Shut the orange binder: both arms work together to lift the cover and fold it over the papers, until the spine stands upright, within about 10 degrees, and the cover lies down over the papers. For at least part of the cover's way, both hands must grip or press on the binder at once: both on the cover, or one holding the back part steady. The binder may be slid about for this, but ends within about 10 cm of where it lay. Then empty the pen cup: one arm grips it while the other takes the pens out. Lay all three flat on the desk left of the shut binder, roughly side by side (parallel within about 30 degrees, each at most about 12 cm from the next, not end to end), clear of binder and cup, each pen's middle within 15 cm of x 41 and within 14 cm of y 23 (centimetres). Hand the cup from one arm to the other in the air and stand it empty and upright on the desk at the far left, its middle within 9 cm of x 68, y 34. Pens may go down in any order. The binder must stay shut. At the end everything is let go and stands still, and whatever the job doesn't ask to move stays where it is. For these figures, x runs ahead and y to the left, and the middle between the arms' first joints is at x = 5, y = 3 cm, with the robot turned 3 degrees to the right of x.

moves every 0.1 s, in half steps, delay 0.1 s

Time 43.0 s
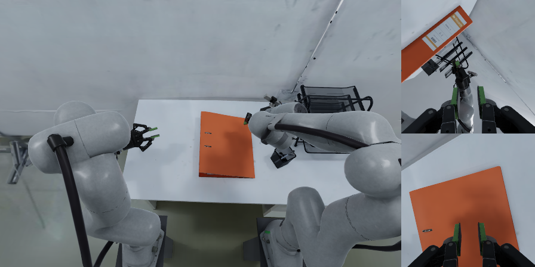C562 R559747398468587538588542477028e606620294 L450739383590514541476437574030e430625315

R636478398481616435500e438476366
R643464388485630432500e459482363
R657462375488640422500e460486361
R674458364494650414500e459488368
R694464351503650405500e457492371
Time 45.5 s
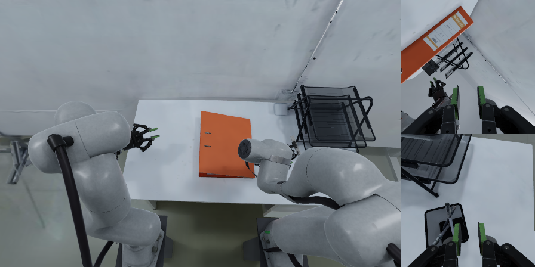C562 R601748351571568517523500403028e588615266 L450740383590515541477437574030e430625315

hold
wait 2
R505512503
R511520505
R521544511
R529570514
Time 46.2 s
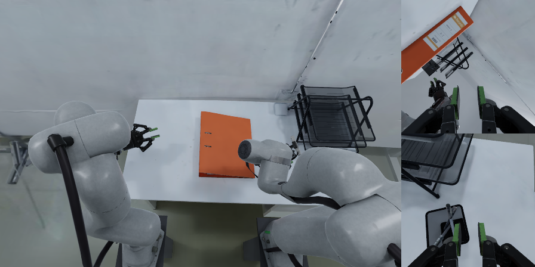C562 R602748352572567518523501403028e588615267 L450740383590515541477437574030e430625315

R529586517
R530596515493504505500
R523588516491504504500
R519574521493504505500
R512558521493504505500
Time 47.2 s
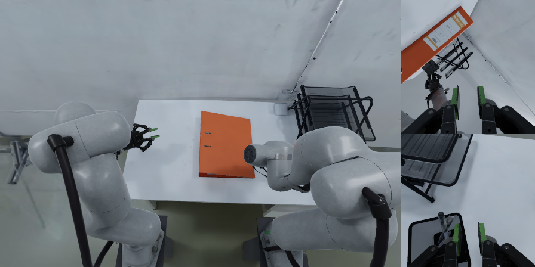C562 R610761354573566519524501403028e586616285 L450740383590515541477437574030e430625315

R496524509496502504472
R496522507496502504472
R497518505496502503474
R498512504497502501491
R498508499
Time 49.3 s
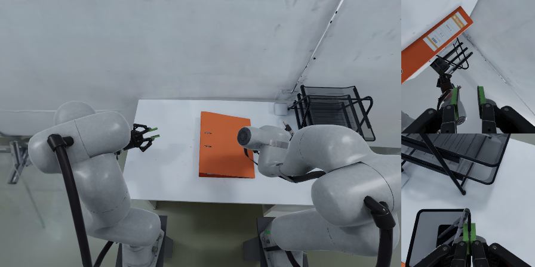C562 R597748373566570526541494409003e585616282 L450740383590515541476437574030e430625315

R401388612479436485497
R397404598477428479497
R392424585474420476497
R388436580474414471497
R390438581475408470497
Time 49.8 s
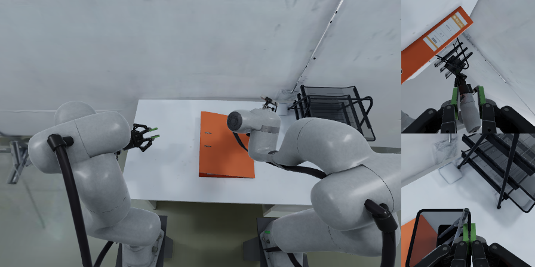C562 R579733394557569544575477438003e584616282 L450740383590515541477437574030e430625315

R390438581476408468497
R392434582478406469497
R391432584479406467497
R387436578480408465497
R384442570479408462497
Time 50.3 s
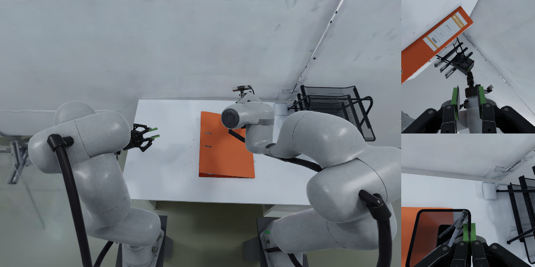C562 R558728408538570560590456495003e582616286 L450740383590515541477437574030e430625315

R373458553480412454497 L513502506
R361470535483414449497 L524504510
R349482520485416445497 L544508520
R342486512486416444497 L562512524
R341486510487416442497 L573514528
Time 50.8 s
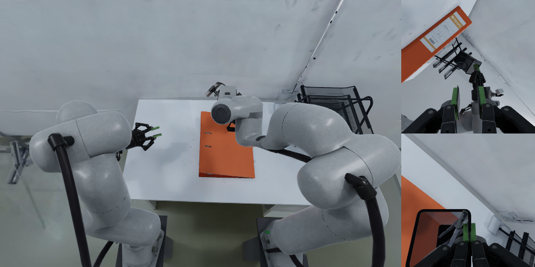C562 R535728415522572565563438547003e579619294 L453740385590514542476437574030e431625315

R346484512490418439497 L580516527
R356486510490426439497 L580518527
R362488511489434441497 L579518526
R377494508488448445497 L574520526
R388500504486462448497 L570522526
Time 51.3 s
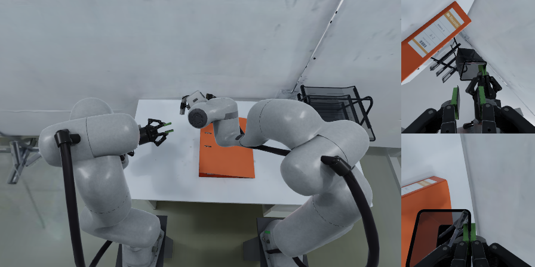C562 R509733415514574566509433573003e571624304 L467741391590514542476436573030e435626316

R414496502489476459497 L556522522
R433490500491486469497 L545522518
R459476502495492479497 L526522511
R478462500497496487497 L514520507
R489452499500498491497 L506520505
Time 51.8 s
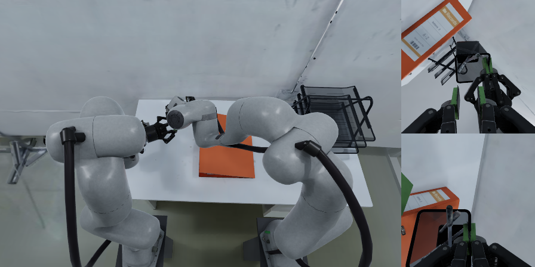C562 R495740416520575563485439577003e563631313 L476742394590514542476436573030e438626317

R496448496501500494497 L504520504
R497448492501500494497 L505520503
R496448491501500494497 L505520503
R496452489 L505518503
R499462488 L505512503
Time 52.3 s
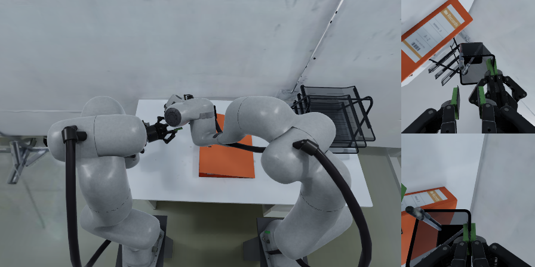C562 R494738417522575563483439578003e562631313 L476743394590514542476436573030e439626318

R503476490 L501506503
R507492495
R511504496 L496494500
R511510496 L496492498
R508510497 L499492497
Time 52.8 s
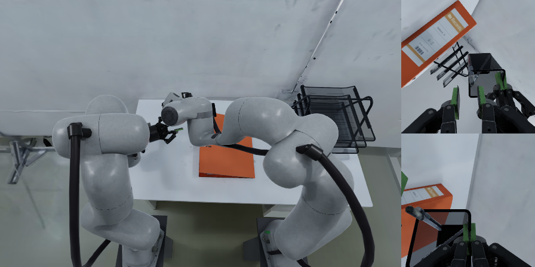C562 R494733415522574564482439577003e562629311 L477745395590516541477437574030e440628320

R504504500 L502492496
L503492495
L502492496
R497498501 L500494496
L500496496
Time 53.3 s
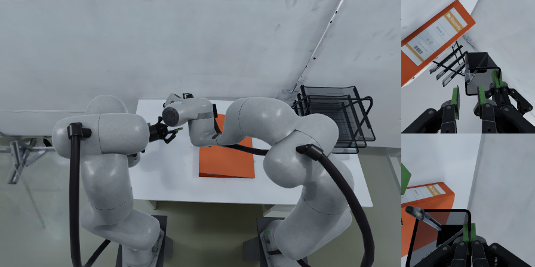C562 R495734415523574563482439577003e562629311 L477745395590515541477437574030e440628319

L500496496
L500496496
L500496496
L500496496
L500496496
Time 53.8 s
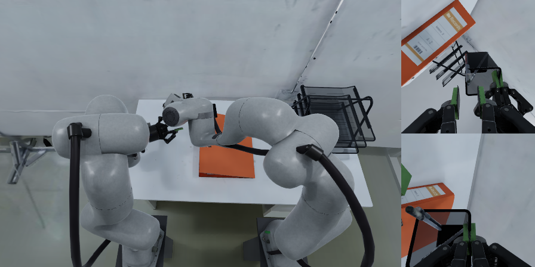C562 R494734415522574563482439577003e562629311 L477745395590515541477437574030e440628319

L500496496
L499496497
L501496498
L501494498
L501496498
L501496498
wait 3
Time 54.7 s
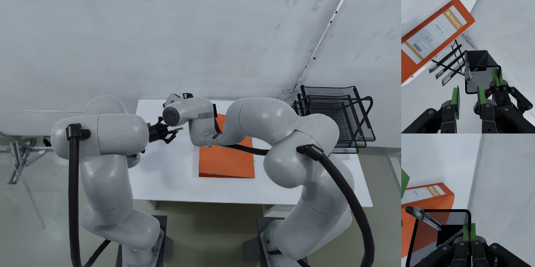C562 R495734415522574563482439577003e562629311 L477744395590514541476437574030e440627319

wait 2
L508506506
L517508511501500503500
L537512521503500504500
L556516531504500504500
L563520539504500504500
L564522541506500505500
L550524539504498504500
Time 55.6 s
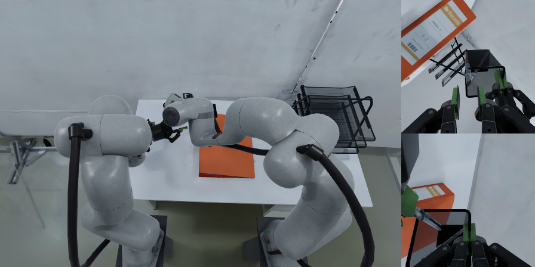C562 R495734415522574563482439577003e562629311 L484744396590514540477437574030e442627319

L538526535
L527528531
L520530528
L514530525
L511532523
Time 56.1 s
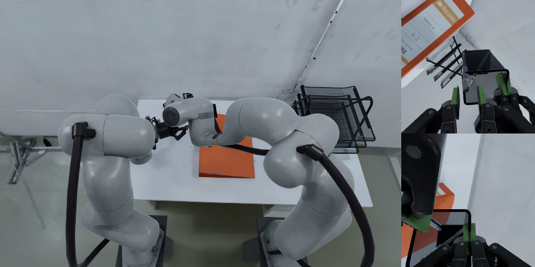C562 R495734415522574563482439577003e562629311 L489743399590514541477436573030e444627319

L509532522
L507532521
L508532520
L508532520
L509530518
L507526513
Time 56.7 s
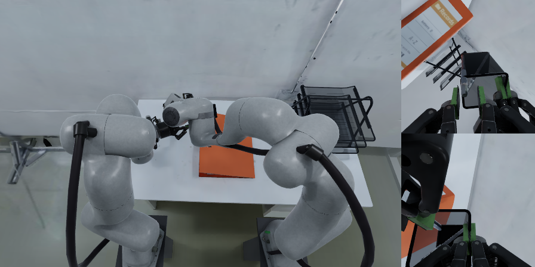C562 R494734415522574563482439577003e562629311 L490744400590514542477435572030e444628320

L504518506
L499508502
hold
L496490498
L497488496
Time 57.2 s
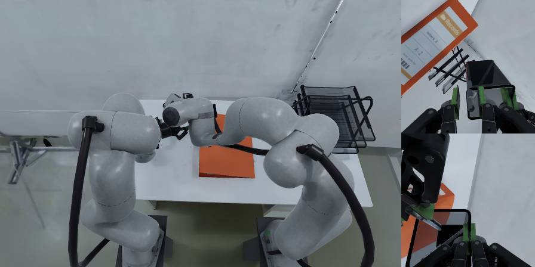C562 R495734415522574564482439577003e562629311 L491748402590516541478435573030e446631323

L497488496
L497488496
L497488496
L497488496
L497488496
L497488496
L497490496
L497492496
L498496495
L498498495
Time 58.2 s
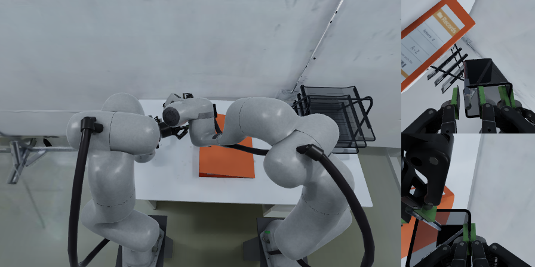C562 R495734415522574564482439577003e562629311 L491747402590515542477435572030e446630322

L497500496
hold
hold
hold
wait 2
L502502501500502500470
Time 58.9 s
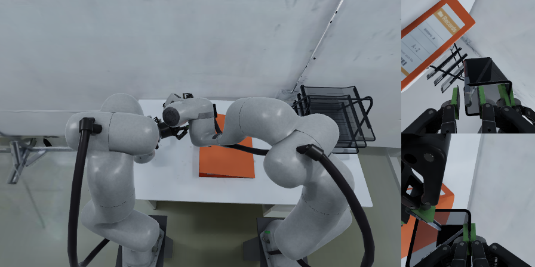C562 R495734415522574564482439577003e562629311 L490747402589515542477435572030e446630322

L502502501500502500470
L502502501500502500472
L502502501500502500489
L502502501500502500493
L500502500500502500493
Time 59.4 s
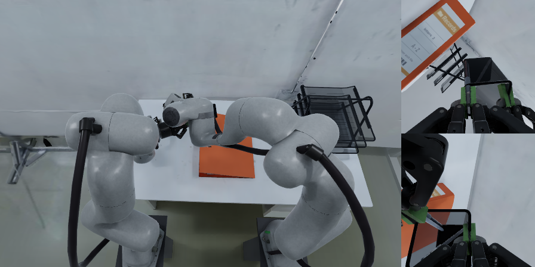C562 R495734415522574564482439577003e562629311 L490747402590515542477435572007e446630322

L500502500499502502493
hold
hold
hold
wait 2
L499504502
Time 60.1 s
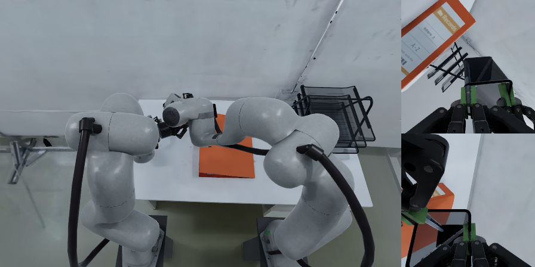C562 R495734415522574564482439577003e562629311 L490746401590515541478435572007e445630322

hold
L498504499
L481496493
L467488486
L432470470
L403452456
R503500504 L376440440
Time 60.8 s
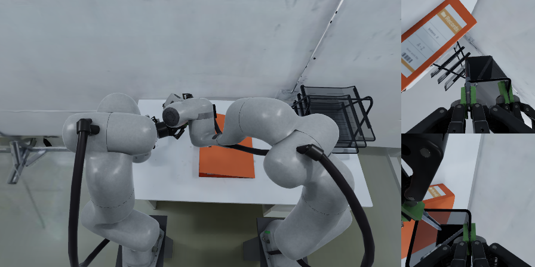C562 R494734415522574564482439577004e562629311 L486746400591517539481435573007e443629321

R503500504 L362430428504494497493
R505500498496502500497 L377460429521500508493
R506500492489502499497 L400492436536508518493
R519502471465504503497 L427538450553518533493
R530502450439508505497 L443572458563526543493
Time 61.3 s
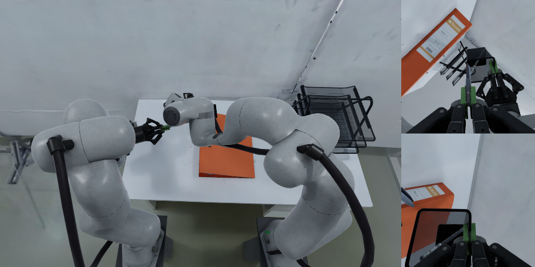C562 R495735415523575562483440578004e563629311 L461742389590521539488427568007e433624313

R539498435420510507497 L447598467570530548493
R541490431413510508497 L443618471570532553493
R538494425409510508497 L442624478563530552493
R532500422406510509497 L443624480558528549493
R528512413404510508497 L460606487541522534493
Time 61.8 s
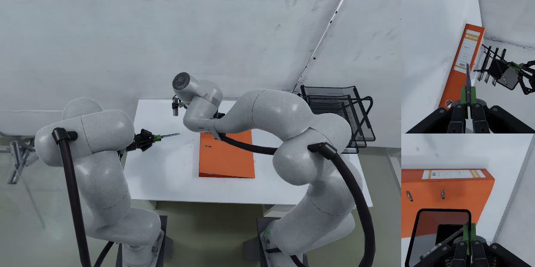C562 R507734403525595518492484598004e568628312 L450757382587534536524408531007e431628319

R523524411400510508497 L477588493526516520493
R518534406398512507497 L491568500513508509493
R516538405396512506497 L500556504507504504493
R509536420407512507497 L505540507504502506493
R500530433419510506497 L508530511501500512493
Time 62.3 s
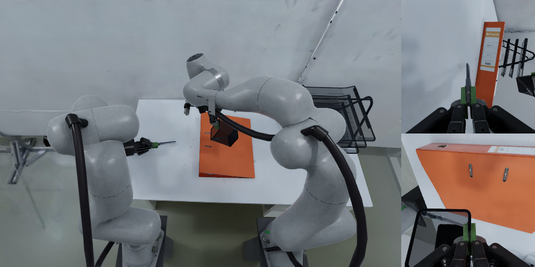C562 R520736384528588460503540591004e570635322 L445769380585541532538409517007e432634328

R486518457441508506497 L509526513496498525523
R474508476460506504497 L512526513490498538523
R459498502487500500497 L516522513486498546523
R450490520507494495497 L527510509486496546511
R435488550539482484497 L526498502488496541500
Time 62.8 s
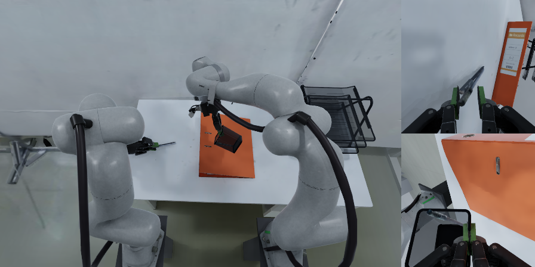C562 R523740378528573438508562578004e569645333 L443777381575560527556420522030e436632326

R427488573565474472497 L520494492489494535500
R417490590581468467497 L503490481494494521500
R415488594589466466497 L488490474497496510500
R418486593590466476497e435472434 L479478470
R423490591591466488497e455462430 L472468470
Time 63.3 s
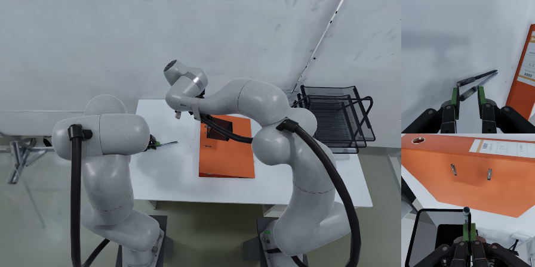C562 R512738394551584481501521598004e559643327 L443778382561575524570434527030e440627318

R429492583593464506497 L484434479497496492500
R435490575593460520497 L499404484496492485500
R441486564588460529497 L537384498485478459500
R448484554585460531497 L570376508475466434500
R468490529559472530497 L592382513464456412500
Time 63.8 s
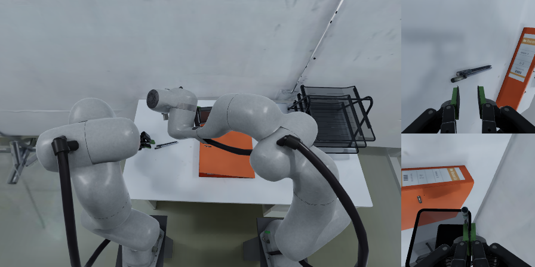C562 R496735413542577547479458588004e556636317 L440767381566572523563431536030e436623311

R480500508531482527497 L595396516456454404500
R495504493504492522497 L594406531453450402500
R500502491493498519497 L592414544451448402500
R501500494491500513497 L600444550456456418500
R500504491491502509497 L609468550464466433500
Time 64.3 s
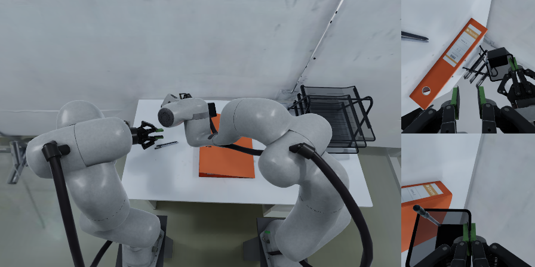C562 R494734417526572564478440577004e560631312 L456745385589532533502425567030e432623310

R497506487490502506497 L600494546479478458500
R494508486491500504497 L591508541488486474500
R494508486491500504497 L557510529496492487500
R493506487492500503497 L533508519497494492500
R496504489495498502497 L514506516498494495500
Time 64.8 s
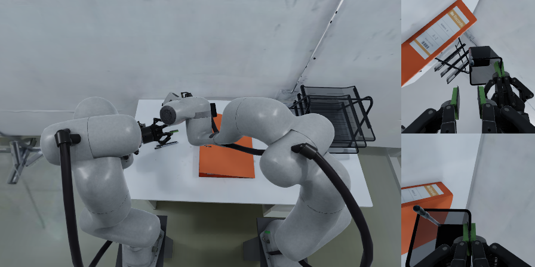C562 R494735416525574563480440578004e560631312 L472743391591517539480436574030e436625316

R498502495 L505506516500494496500
L505506516500494496500
L505506516500494496500
L508506511
L508508506
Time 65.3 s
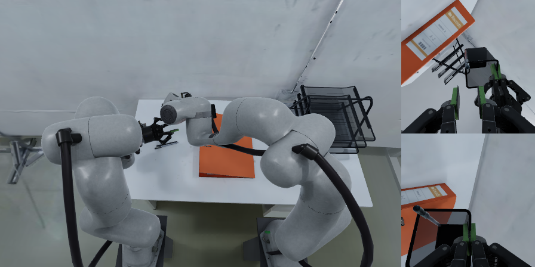C562 R494735415524575561480442579004e561630311 L472743393590516541478437574030e436626316

L507506504
L504504502
hold
hold
hold
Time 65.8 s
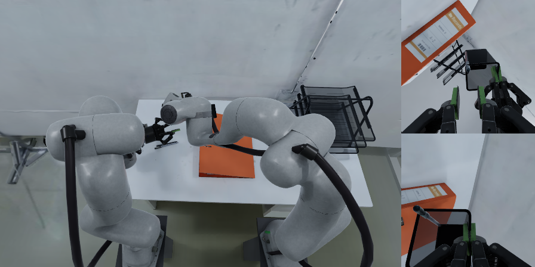C562 R494735415524575561480442579004e561630311 L473744393590515541477437574030e437627318

L499496497
L499496497
L499496497
L499496497
L499496497
L499496497
L499496497
L499496497
L499496497
L499496497
L499496497
L499496497
L512500504
L524502510
L545510522
L564516532
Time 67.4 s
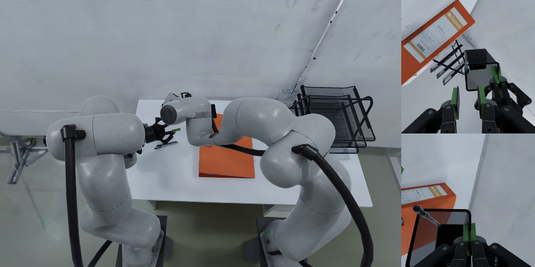C562 R494735415524575561480442579004e561630311 L474744394590514541476437574030e438627319

L572524539
L573534541
L560538537
L546540532496502504500
L531538527496502504500
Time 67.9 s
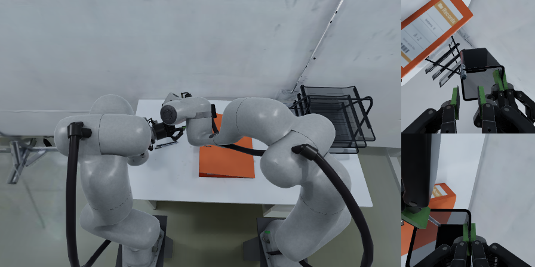C562 R494735415524575561480442579004e561630311 L486743398590512541475436573030e441628319

L521536524
L514532521
L509530518
L508528515
L506528514
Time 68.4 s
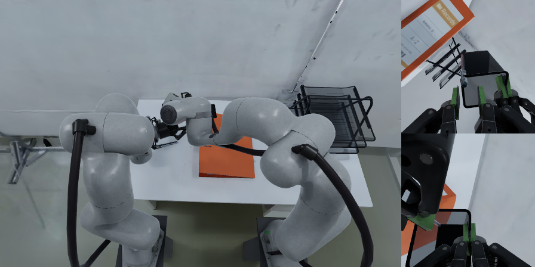C562 R494735415524575561480442579004e561630311 L489744400590512541476436573030e443629321

L507528513
L507528513
L508526511
L507520508
L504512506
L500504504
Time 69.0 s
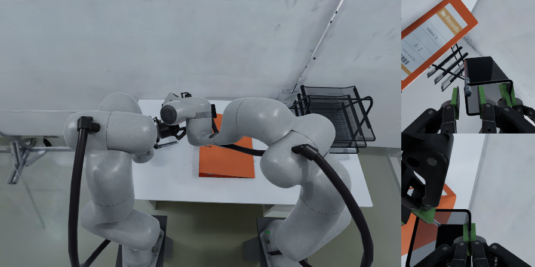C562 R494735415524575561480442579004e561630311 L490748401590515541477437574030e444630323

L497496501
L498492499
L497492496
L497492496
L497492496
L497492496
L497492496
L497492496
L497492496
L497492496
L497492496
L497492496
L497494496
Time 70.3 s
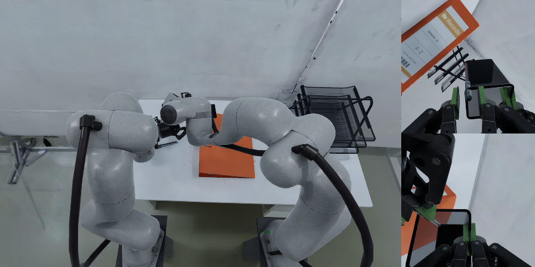C562 R494735415524575561480442579004e561630311 L490748402590515540477437574030e445631324

L497496496
hold
hold
hold
hold
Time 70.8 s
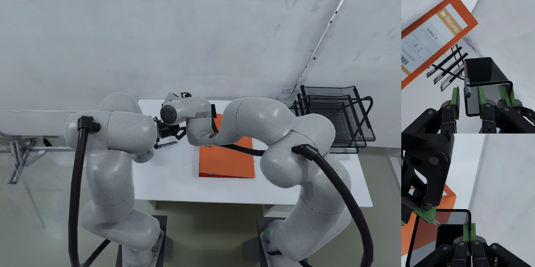C562 R494735415524575561480442579004e561630311 L490747402590515541476437574030e444630323

hold
L500502500500500500470
L500502500500500500470
L500502500500500500472
L500502500500500500489
L500502500500500500494
